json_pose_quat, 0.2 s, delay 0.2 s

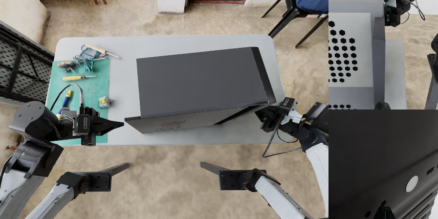R 280 -315 201, 58 80 -16, 81 -58 4, 0. L 205 133 290, 11 -99 -11, -99 -11 2, 0. Camera 134 4 711, 26 0 -97, -1 -100 0
{"right": {"position": [0.280, -0.315, 0.201], "rotation": [0.281, -0.671, -0.361, -0.584], "gripper": 0.000}, "left": {"position": [0.205, 0.133, 0.290], "rotation": [0.451, 0.559, -0.490, 0.493], "gripper": 0.000}}

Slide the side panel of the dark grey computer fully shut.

{"right": {"position": [0.276, -0.311, 0.203], "rotation": [0.306, -0.674, -0.344, -0.578]}}
